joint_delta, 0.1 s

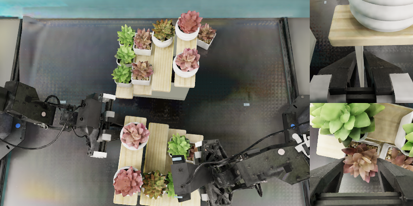R joints 24 3 27 -6 44 20, -136 -103 108, -3 28 -96, 99 14 0, 42. L joints -4 1 59 3 -38 -1, -30 64 122, -8 -92 -39, -100 9 0, 7. Camera -166 21 811, 29 -2 -96, 1 -100 2

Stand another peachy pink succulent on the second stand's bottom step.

R499501501498497503458 L500500500500500500493
